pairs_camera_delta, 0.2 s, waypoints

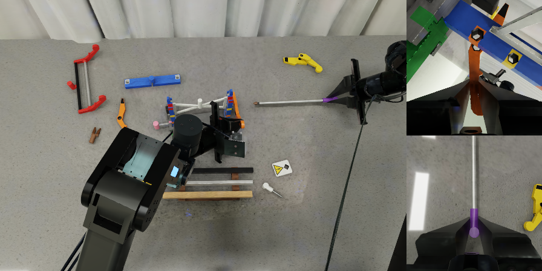R 357 -101 794, -52 15 84, -4 -99 16, 11. L 94 -34 748, 80 -38 47, -8 -83 -55, 10. Camera 761, 0 -38 -93

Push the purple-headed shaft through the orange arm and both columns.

R: position x=-8 y=-1 z=-2 rotation rx=+1.5 ry=-2.0 rz=-3.7 grip=-11 | L: position x=+0 y=+0 z=+0 grip=-10
